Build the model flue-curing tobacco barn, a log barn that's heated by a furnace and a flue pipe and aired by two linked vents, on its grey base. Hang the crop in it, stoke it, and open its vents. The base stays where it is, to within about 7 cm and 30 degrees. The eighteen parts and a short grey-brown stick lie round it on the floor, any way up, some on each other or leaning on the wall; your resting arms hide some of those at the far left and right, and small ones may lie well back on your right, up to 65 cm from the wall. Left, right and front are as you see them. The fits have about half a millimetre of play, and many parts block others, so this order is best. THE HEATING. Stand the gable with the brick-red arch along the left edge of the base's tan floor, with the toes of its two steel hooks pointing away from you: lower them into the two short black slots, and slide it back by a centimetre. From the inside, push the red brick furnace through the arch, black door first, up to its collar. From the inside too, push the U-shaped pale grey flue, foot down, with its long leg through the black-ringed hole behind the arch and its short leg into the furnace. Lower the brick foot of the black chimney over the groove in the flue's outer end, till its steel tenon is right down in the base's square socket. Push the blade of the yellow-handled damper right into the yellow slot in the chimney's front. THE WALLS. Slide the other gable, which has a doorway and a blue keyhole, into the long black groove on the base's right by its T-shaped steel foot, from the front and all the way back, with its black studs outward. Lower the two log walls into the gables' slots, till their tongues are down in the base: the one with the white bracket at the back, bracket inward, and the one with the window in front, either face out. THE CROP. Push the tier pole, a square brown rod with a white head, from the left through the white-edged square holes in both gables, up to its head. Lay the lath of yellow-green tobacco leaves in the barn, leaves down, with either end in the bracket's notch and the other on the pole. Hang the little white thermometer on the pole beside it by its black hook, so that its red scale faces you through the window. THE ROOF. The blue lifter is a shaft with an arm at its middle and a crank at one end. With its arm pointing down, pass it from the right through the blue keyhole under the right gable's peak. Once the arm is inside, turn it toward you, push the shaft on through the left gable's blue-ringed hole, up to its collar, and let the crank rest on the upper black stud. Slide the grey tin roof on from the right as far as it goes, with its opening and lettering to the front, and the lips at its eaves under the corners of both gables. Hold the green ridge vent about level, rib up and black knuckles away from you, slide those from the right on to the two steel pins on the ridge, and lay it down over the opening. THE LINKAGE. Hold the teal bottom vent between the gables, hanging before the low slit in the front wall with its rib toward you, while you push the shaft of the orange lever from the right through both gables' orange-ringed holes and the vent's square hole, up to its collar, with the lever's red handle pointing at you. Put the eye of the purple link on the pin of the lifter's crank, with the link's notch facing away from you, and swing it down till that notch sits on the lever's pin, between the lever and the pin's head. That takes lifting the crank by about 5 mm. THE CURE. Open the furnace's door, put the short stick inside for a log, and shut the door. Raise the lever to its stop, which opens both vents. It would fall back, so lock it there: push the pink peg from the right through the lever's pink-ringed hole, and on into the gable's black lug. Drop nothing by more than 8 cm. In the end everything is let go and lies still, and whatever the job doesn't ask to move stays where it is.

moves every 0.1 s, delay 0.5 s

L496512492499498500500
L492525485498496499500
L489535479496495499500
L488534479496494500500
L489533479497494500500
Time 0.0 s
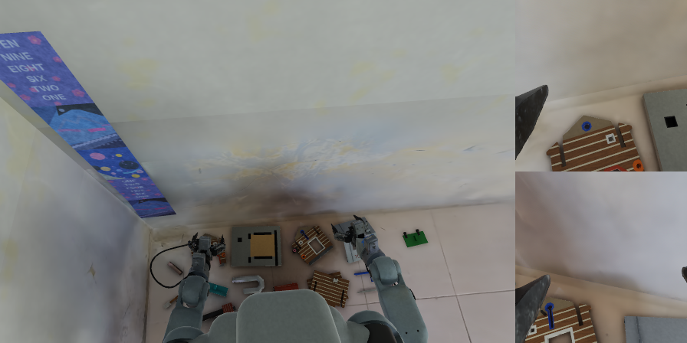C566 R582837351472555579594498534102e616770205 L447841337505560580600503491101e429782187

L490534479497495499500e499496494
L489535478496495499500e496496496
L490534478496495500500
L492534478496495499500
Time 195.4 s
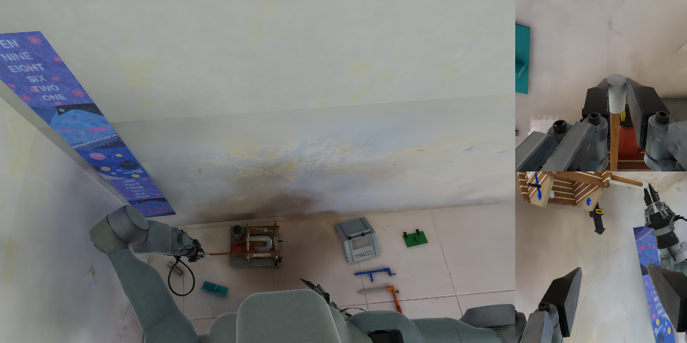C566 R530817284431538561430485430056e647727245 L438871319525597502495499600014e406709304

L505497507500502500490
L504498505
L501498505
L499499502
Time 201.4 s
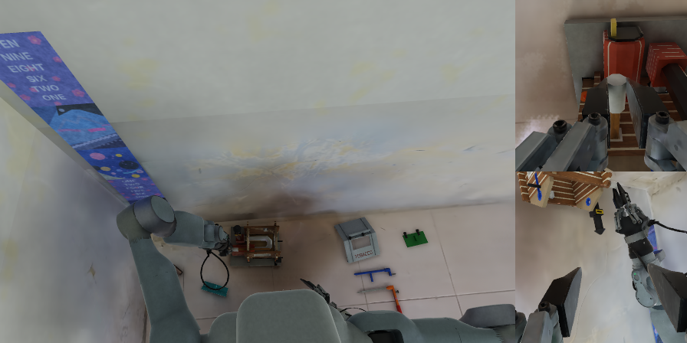C566 R530817284431538561430485430056e647727245 L469869323524597502498499600014e421710312

hold
hold
hold
L499500500500500500507
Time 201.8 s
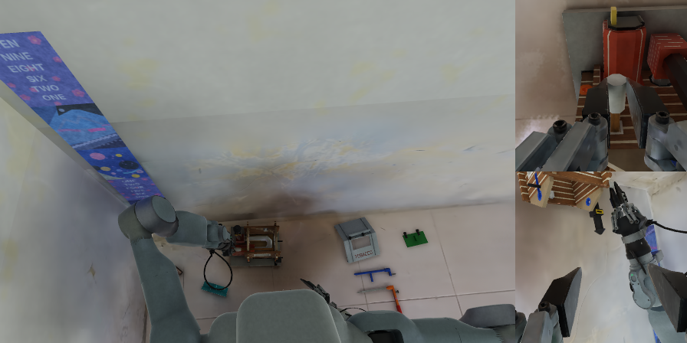C566 R530817284431538561430485430056e647727245 L472869323524597502498499600014e421711312

hold
L502500500
L506500500
L508500501
L508500501
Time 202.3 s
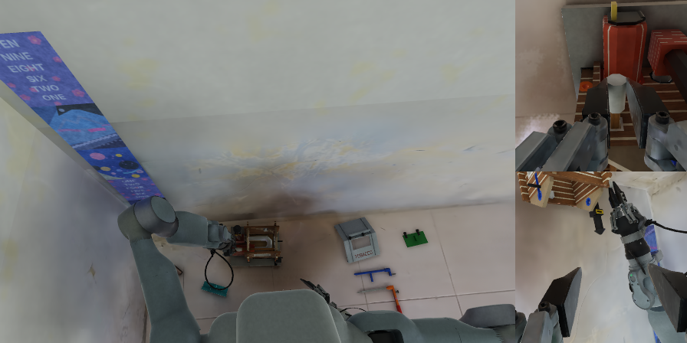C566 R530817284431538561430485430056e647727245 L472869323524597502498499600014e421711312

L505500501e497503499
L505500500e496504498
L507500500
L506500501
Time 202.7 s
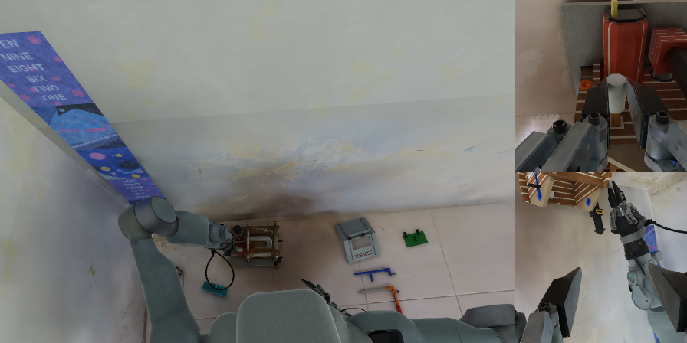C566 R530817284431538561430485430056e647727245 L473869323524597502498499600014e421712312

L503500501
hold
hold
hold
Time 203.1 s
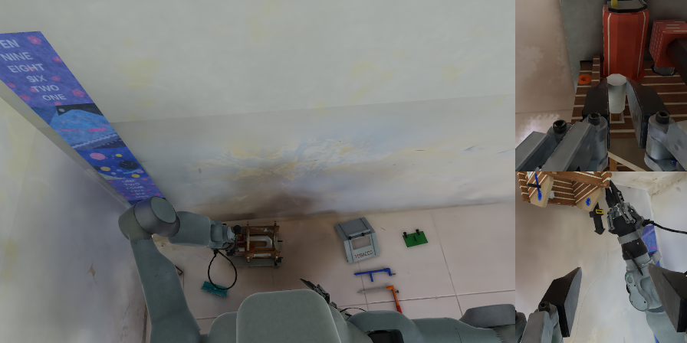C566 R530817284431538561430485430056e647727245 L476869323524597502498499600014e421713312

L502500500
L504500501
L505500501
L506500501
L505500501
L505500501
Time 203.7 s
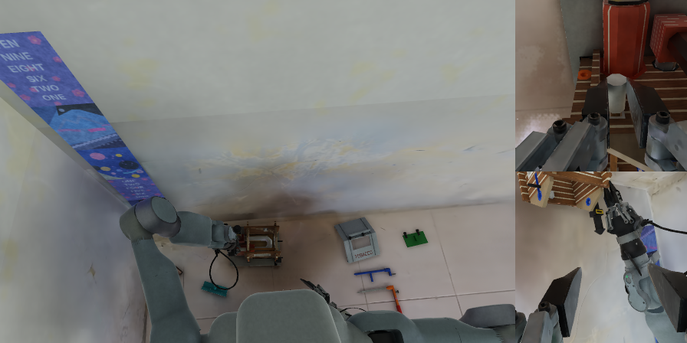C566 R530817284431538561430485430056e647727245 L476869323524597502498499600014e422713312

L504499501
L504499501
L504499501
L504499501
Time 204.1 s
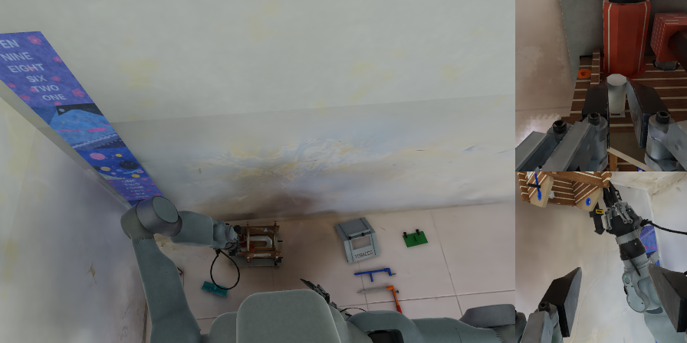C566 R530817284431538561430485430056e647727245 L477869323524597502497499600014e422713312

L504499501
L503500501
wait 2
L501500500500500500515
L501500500500500500515
L499500499500500500512
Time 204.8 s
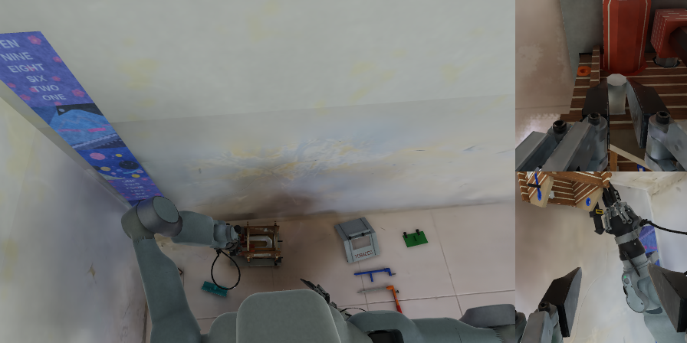C566 R530817284431538561430485430056e647727245 L478869323524597502498499600014e423713312

L496501498
L496501498
L498501498
L498500498
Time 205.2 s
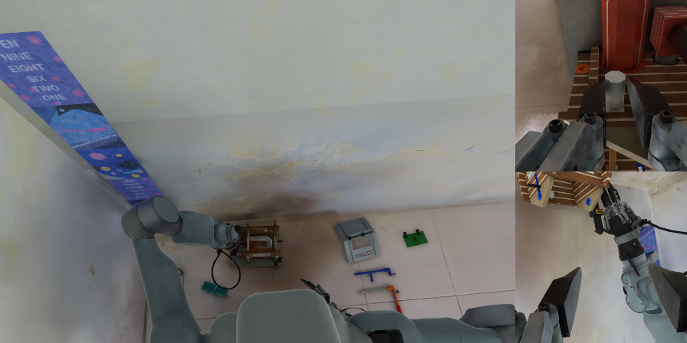C566 R530817284431538561430485430056e647727245 L479868324525597502498498600026e423713313

L499500498
hold
hold
hold
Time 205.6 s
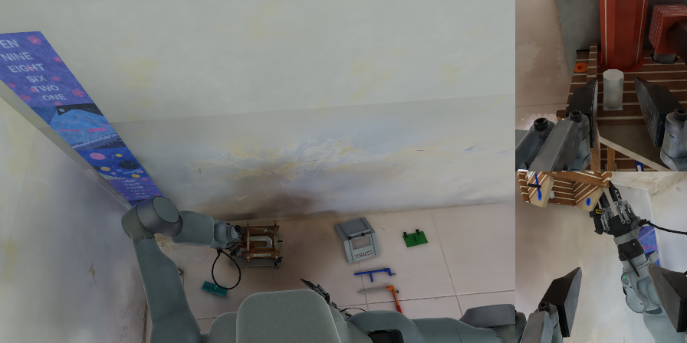C566 R530817284431538561430485430056e647727245 L478868324525597502497498600029e423713312

hold
L496488500
L493475500
L498469499498496499507
L507469495495493498507
L519474490491490495500
L526478489490487494500
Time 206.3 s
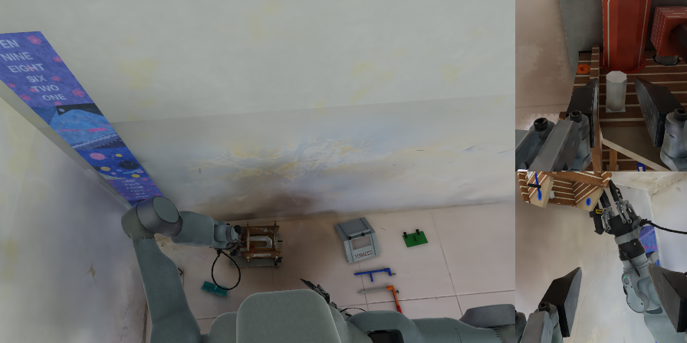C566 R530817284431538561430485430056e647727245 L478867323525597501498499600029e421711312

L528480488489485494500
L529480488489485493500
L528480489489486493500
L528481487489486494500
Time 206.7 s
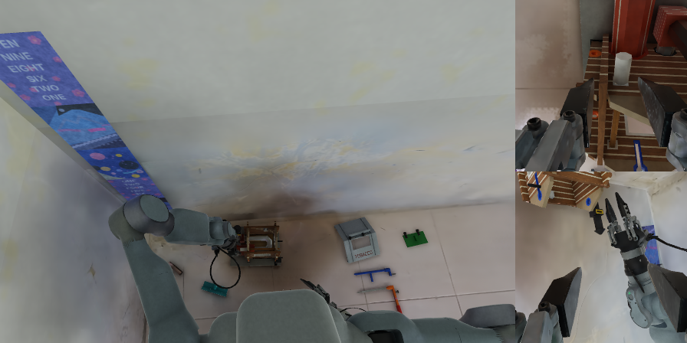C566 R530817284431538561430485430056e647727245 L479856320527596496488507599035e417705310

L529482486489485494500e486509493
L528482485489485494500e485511492
L528482485489485493500
L529481486489486493500
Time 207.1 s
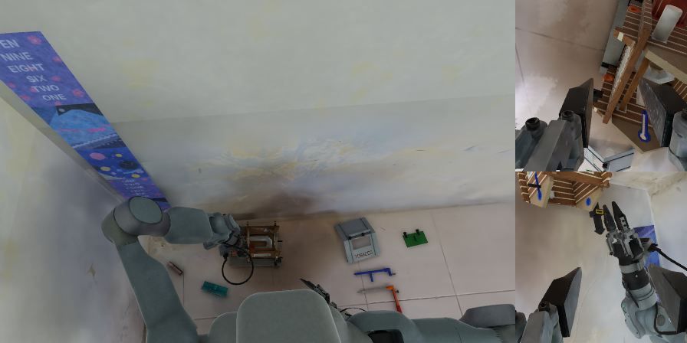C566 R530817284431538561430485430056e647727245 L490848314537592487468526591036e413704308

L527482486488486494500
L527482486488486494500
L526482488489485494500
L525483489489485494500
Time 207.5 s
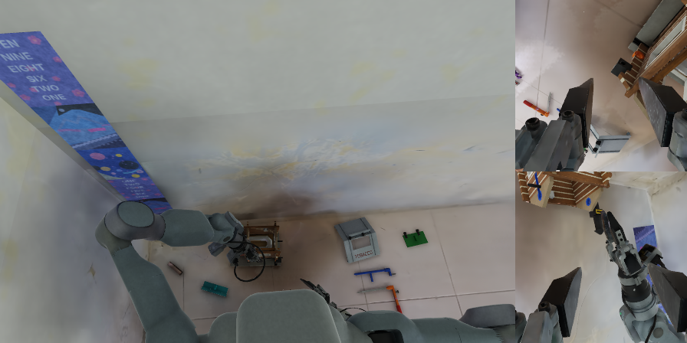C566 R530817284431538561430485430056e647727245 L501840308548586482452543576036e409707305

L523484493489485494500
L521485496490485494500e489515491
L519486501490485495500e489515490
L519486502489484495500
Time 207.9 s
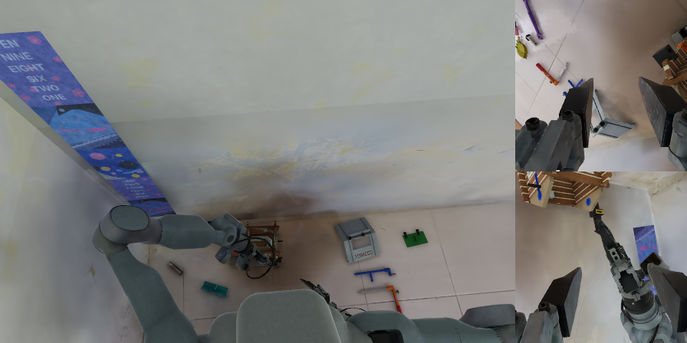C566 R530817284431538561430485430056e647727245 L512833302559578479442559555036e405711303

L518486507490484495500
L515488508490484495500
L513489511490484495500
L512489511490484496500
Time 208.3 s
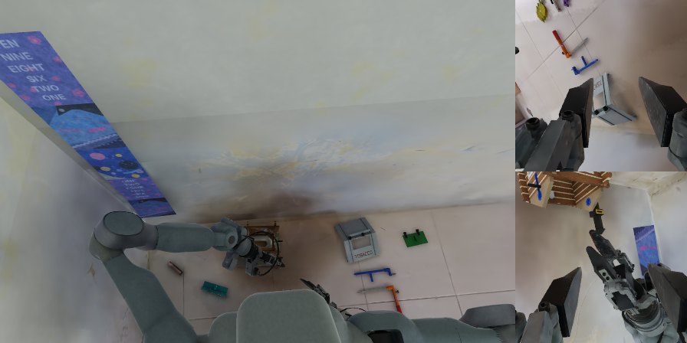C566 R530817284431538561430485430056e647727245 L520827300570569482437571531036e401715300

L512489513490483496500
L513489513490484495500
L512491513490484496500
L511490514491483496500e494516491
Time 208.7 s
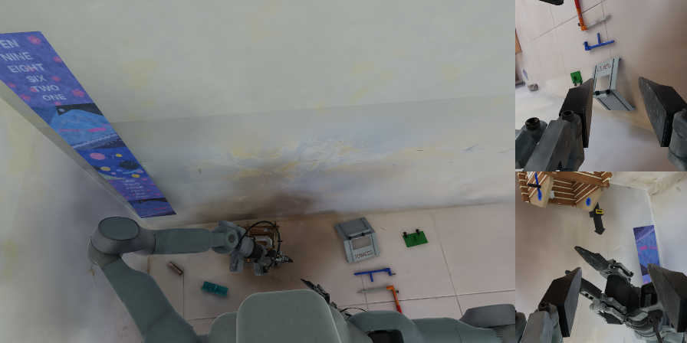C566 R530817284431538561430485430056e647727245 L527821304578562490438579504036e398719297

L511489513491484496500e494517491
L511490512489484495500
L510492512490484496500
L508495512490483497500
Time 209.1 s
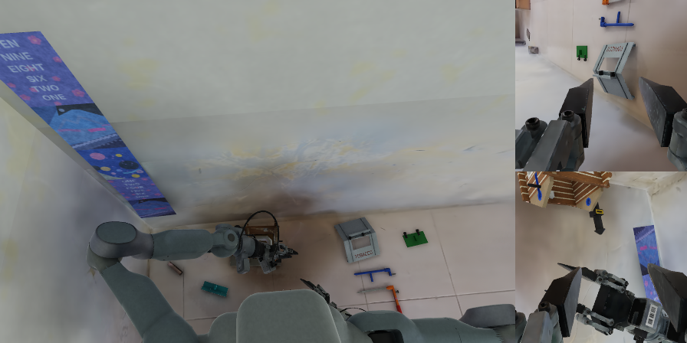C566 R530817284431538561430485430056e647727245 L532817310583556501445580477036e397723295

L506496510490483496500
L503498508490484497500
L499503507490484498500
L499504508490483498500
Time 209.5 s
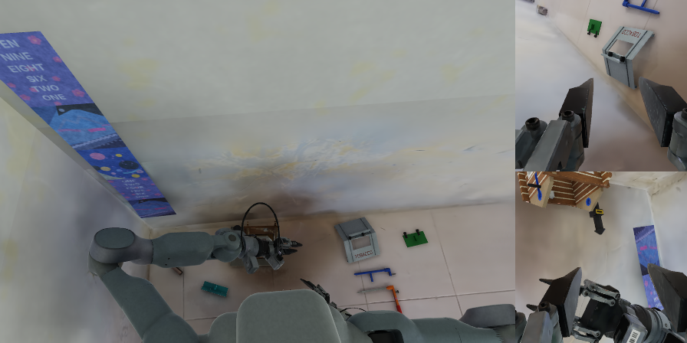C566 R530817284431538561430485430056e647727245 L536814316584553513458578454036e395729292

L495509506489483499500
L493510504490484499500e498522487
L490514504490484500500e498523485
L488516503489483500500
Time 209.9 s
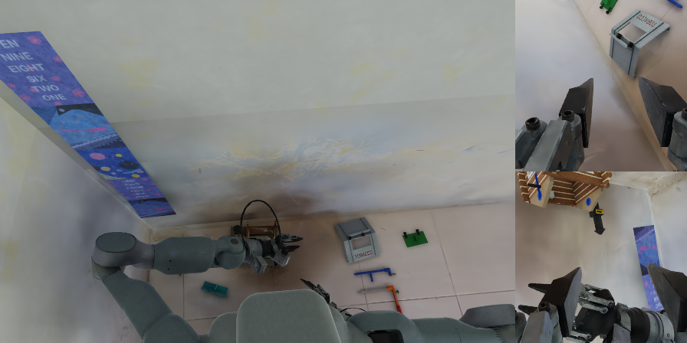C566 R530817284431538561430485430056e647727245 L537813320581553527475571434036e395735290

L486517503489483500500
L485519502489483501500
L485520503489483501500
L487519502490484501500
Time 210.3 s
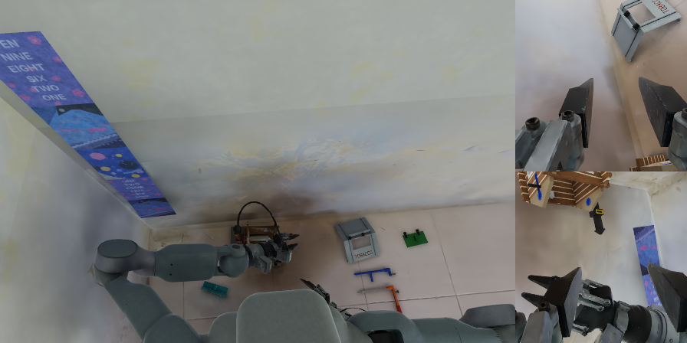C566 R530817284431538561430485430056e647727245 L534818323573558537493560420036e395742286

L485519502490484501500
L485520502489484501500e505512496
L485521501489483501500e507510499
L485520500490484502500
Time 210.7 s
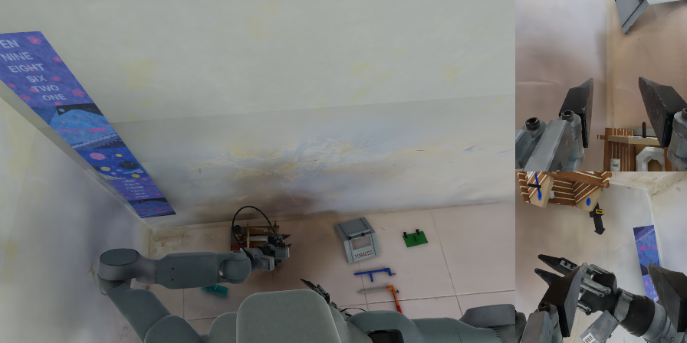C566 R530817284431538561430485430056e647727245 L527826325561565545514547413036e395750281

L484522495489484503500
L485522493488484502500
L486522487488485503500
L484523485488485504500e509503508
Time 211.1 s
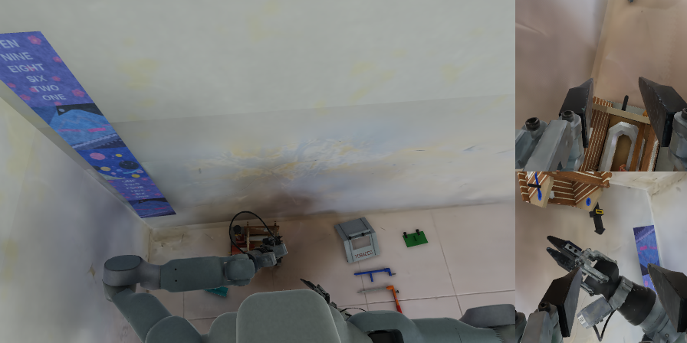C566 R530817284431538561430485430056e647727245 L521834326549573548535534413036e397756278

L487522478489488504500
L486521477490489505500
L491517478491492503500e507503504
L493516479491493503500e507500508
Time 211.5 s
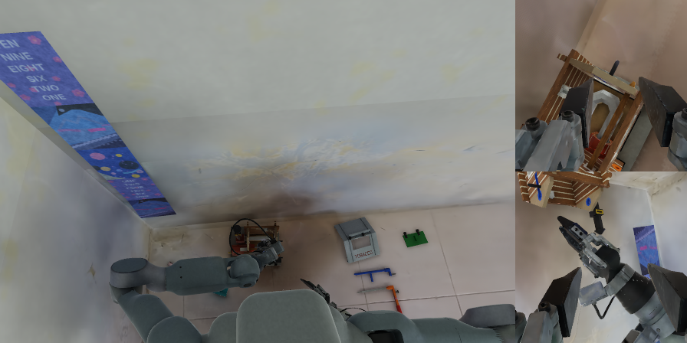C566 R530817284431538561430485430056e647727245 L514843323534583544555520419036e400761277

L488518476491492505500
L491517477492492504500
L492518474490492503500e507501506
L490518474490490503500e508498511
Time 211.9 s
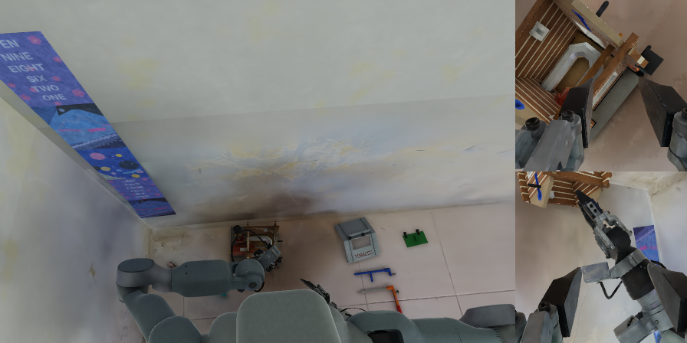C566 R530817284431538561430485430056e647727245 L509852313523591535566512426036e403764278

L489516479492492504500
L489517477491493504500
L489519473490491504500e508501507
L491517476491491504500e509497512
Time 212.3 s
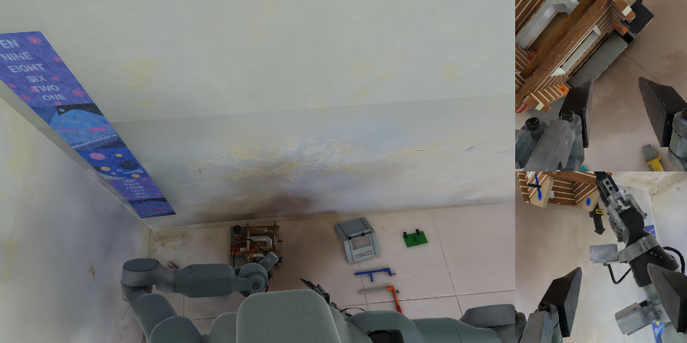C566 R530817284431538561430485430056e647727245 L504859302514596524574505433036e405765279

L489517478491493505500
L488519476490492505500
L489518477491492504500
L491517476491491504500e506501504
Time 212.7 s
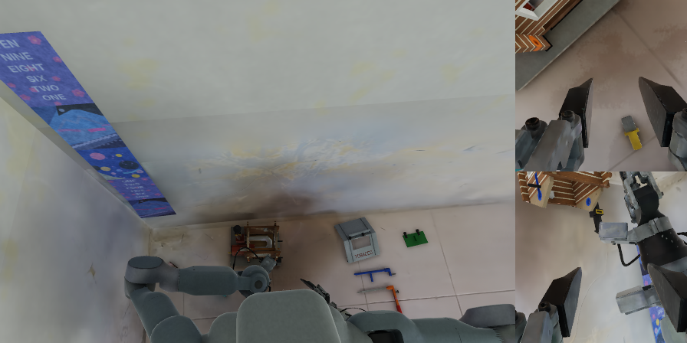C566 R530817284431538561430485430056e647727245 L500866292506599512583501444036e408766280

L490517476491491504500e506500506
L490516480492493504500
L493510488495495502500
L496509489496496501500
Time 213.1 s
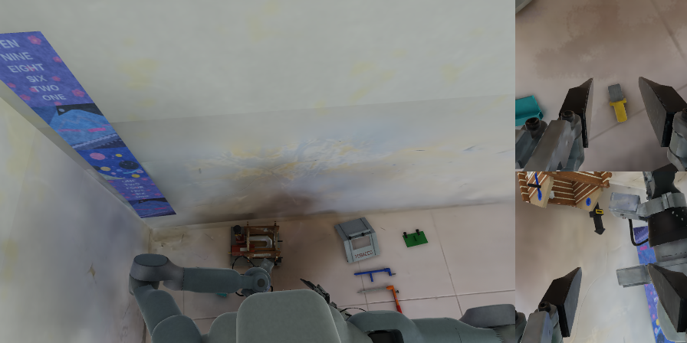C566 R530817284431538561430485430056e647727245 L495873282499600499588500452036e410767282

L496509488496496502500e503500503
L495509488496496502500e504499505
L496506491496497501500
L496505494497497501500
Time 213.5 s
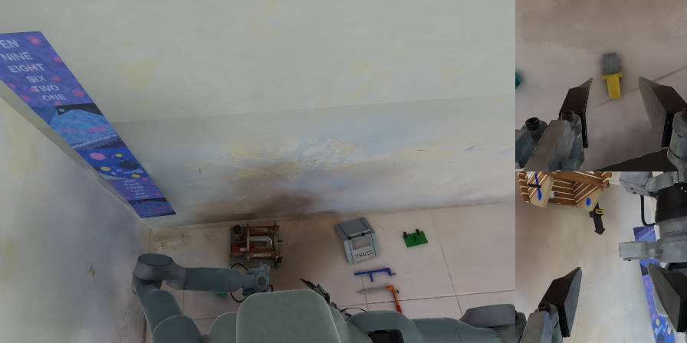C566 R530817284431538561430485430056e647727245 L491879274495599488593500462036e412768282

L497505495498497501500
L498505493497497501500
L498505494497498501500
L499504495498498501500e503499503
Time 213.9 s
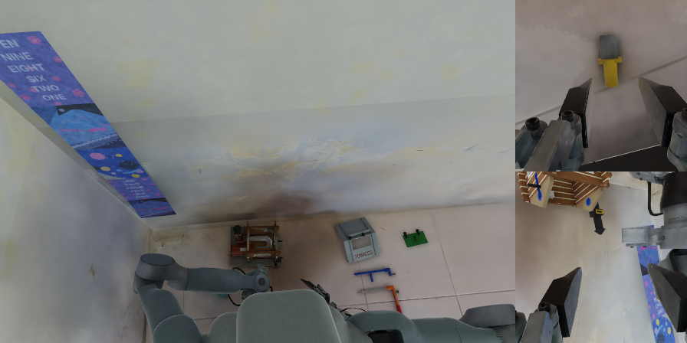C566 R530817284431538561430485430056e647727245 L490881269494598481594499467036e413768282

L500503495e503498504
L500502499
hold
hold
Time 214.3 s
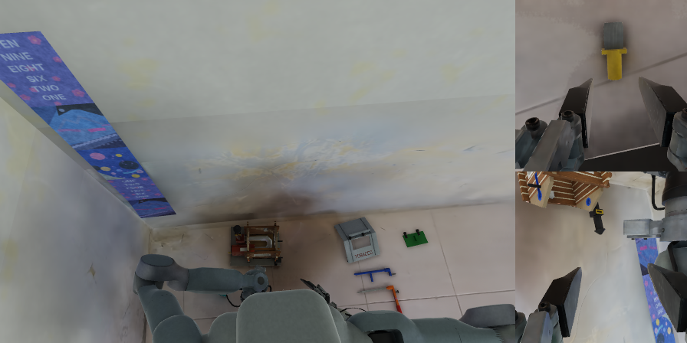C566 R530817284431538561430485430056e647727245 L488883267493597478595500470036e413769282

hold
hold
hold
hold
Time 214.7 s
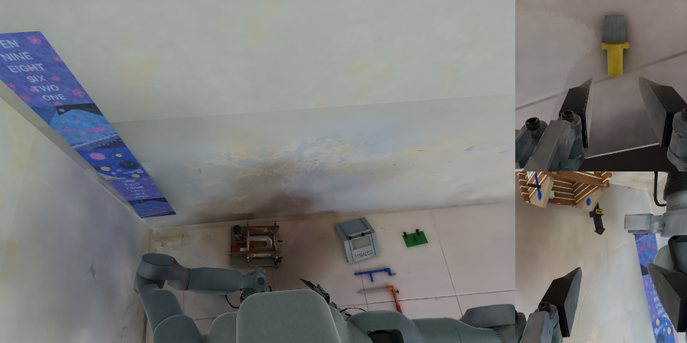C566 R530817284431538561430485430056e647727245 L488884265493597477596501471036e414769283

hold
L499508498
L499514496499499500500
L498513494
L498511495
L499511496
L498510495
L499506496
L499505497
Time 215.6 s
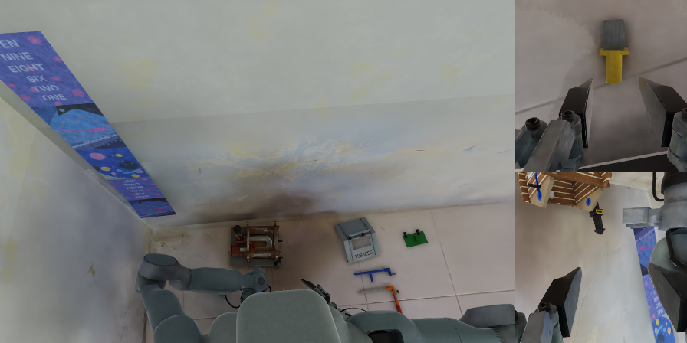C566 R530817284431538561430485430056e647727245 L488888265493597476596500472036e415770282

L500506497
L499508496
L499508496
L499505497500500500465
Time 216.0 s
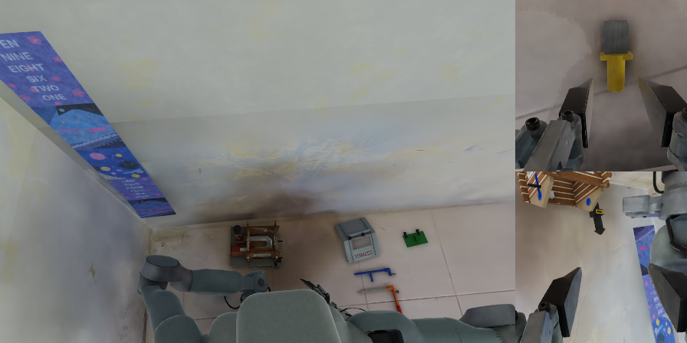C566 R530817284431538561430485430056e647727245 L488891264493597476596500472036e416771282

L499502497500500500465
L500501498500500500476
L499500498500500500488
L499500498500500500488
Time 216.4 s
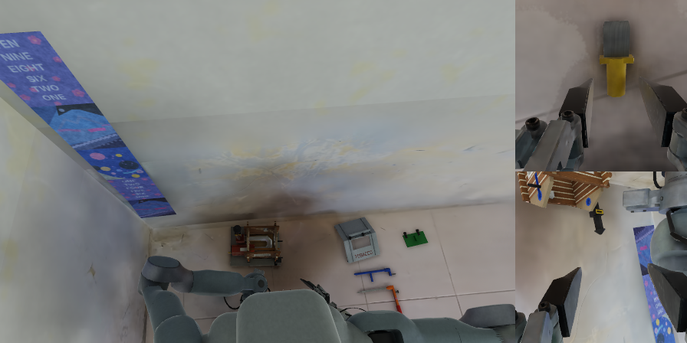C566 R530817284431538561430485430056e647727245 L488894264493597476596500472036e416772281

L500500498500500500488
hold
hold
hold
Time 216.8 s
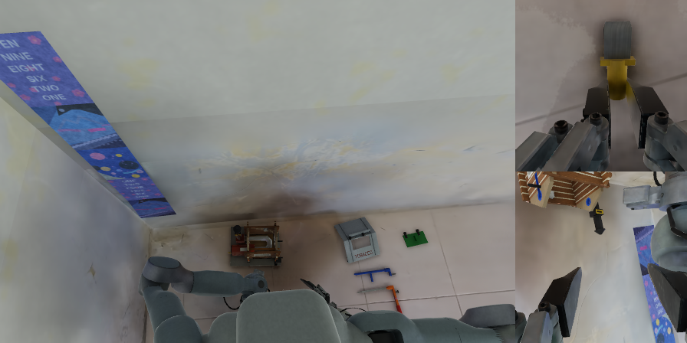C566 R530817284431538561430485430056e647727246 L488894263493597477596500473013e416772281

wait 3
R493504513497497500500 L500492500
R485508525494495500500 L500483500
R482504536495495501500 L501478502
R487500524497497502500 L502485505
R488501524497497501500 L500483514502499499490
R485509526494495500500 L497476522502497499490
R482506535495495501500 L497472529503497499490
R490503525497497501500 L500481520503498499490
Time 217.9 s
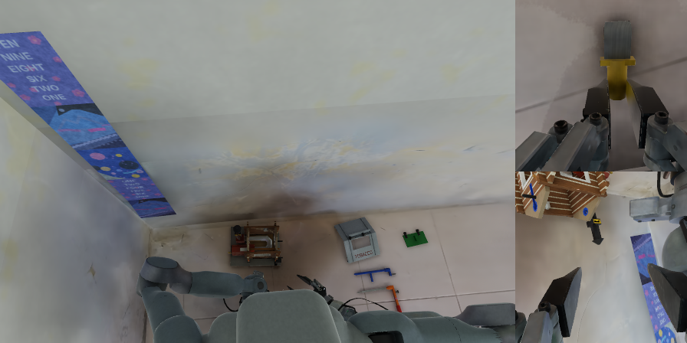C566 R525821290428544553434479428056e647728247 L487889262493597476596500472013e414770281

R490503525497497501500 L499485522503498499490
R486509527494496500500 L495484529503496500490
R483507535495496500500 L494481539505495500490
R490503525497497500500 L497487527504497499490
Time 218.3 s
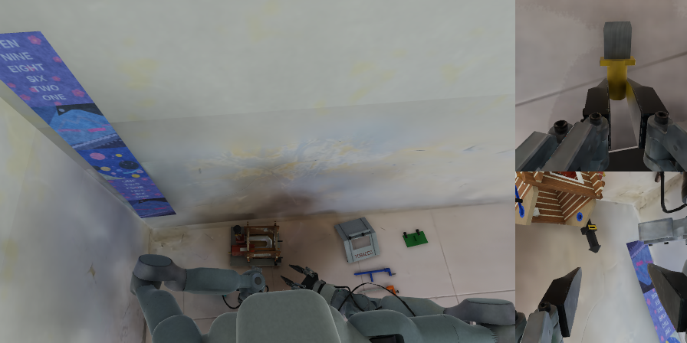C566 R519824300424547545439471426056e646732249 L486881268494597478597500475013e411766282

R490504525497497501500 L497487525503497499490
R486508528494496501500e488524511 L496484530503496499490
R484508536494496501500e484528515 L494481539505496499490
R491504527497498500500 L496487527504497499490
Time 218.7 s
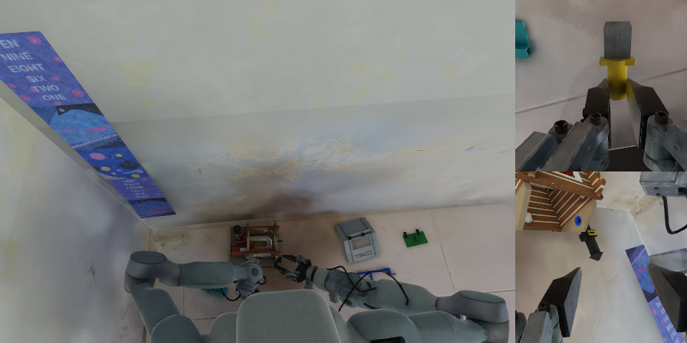C566 R513828309421550536443465426056e643739253 L484875278495598482598501480013e407762284

R498501514 L496487525503497499490
R500500502 L496483529503496499490
L494480538505495499490
L497486526504497500490
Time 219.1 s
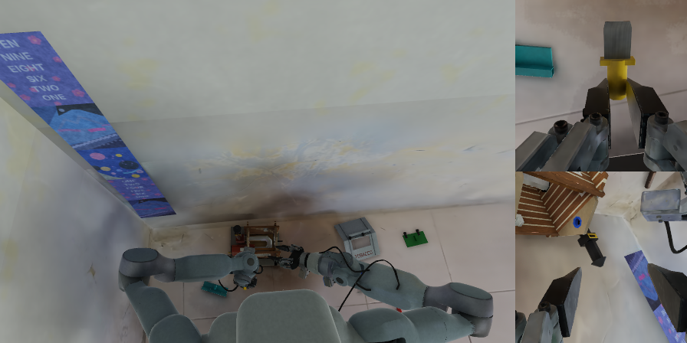C566 R507831319419551527448457426056e640746257 L482870288497599486599501485013e404757285

L496487525503497500490
L496485530503497499490
L493483538505496499490
L495488528504496499490
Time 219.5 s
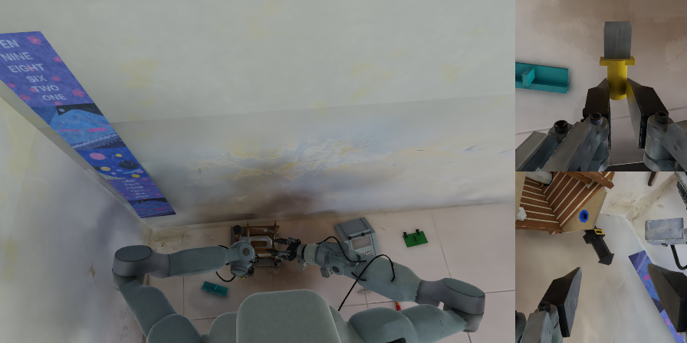C566 R507831322419552527448458426056e638750260 L480864299499599490600500490013e401753285

L497492522503497499490e499489506
L497495521502497499490e500490507
L495495522502498500490
L497496518502498500490
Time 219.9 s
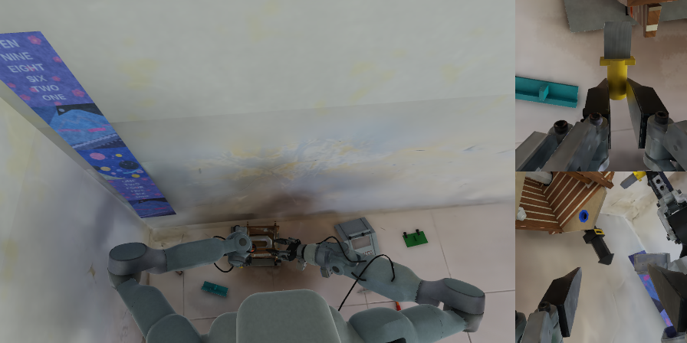C566 R507831322419552527448458426056e638750260 L478859309499600494600500494013e400750286

L499496515
L500496513502498500490
L500497512
L500497511
